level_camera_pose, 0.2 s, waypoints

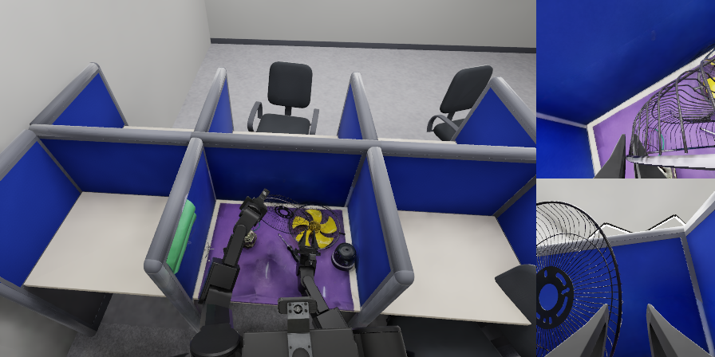R 177 1081 611, 13 -58 80, 99 14 -6, 34. L -51 1004 717, 13 57 81, 82 40 -41, 6. Camera 1304, 0 76 65, 100 0 0
R544770403513442580599514494034 L487751429513557581582540459006

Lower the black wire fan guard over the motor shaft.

R545767406513441580599513494000 L487751429513557581582540459000
